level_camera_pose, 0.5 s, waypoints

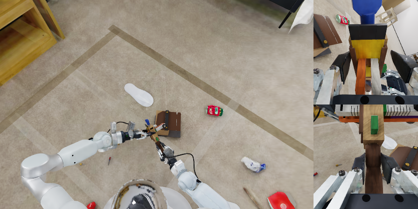R 29 1259 334, -52 33 79, 84 3 54, 24. L -4 1207 389, 93 25 25, 35 -80 -49, 63. Camera 1531, 2 90 43, 100 -2 0
R507815333448533579584503554024 L499802347593525525535420451063

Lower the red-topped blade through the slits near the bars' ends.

R507814334448532579584503554000 L489799344593526525535419452070
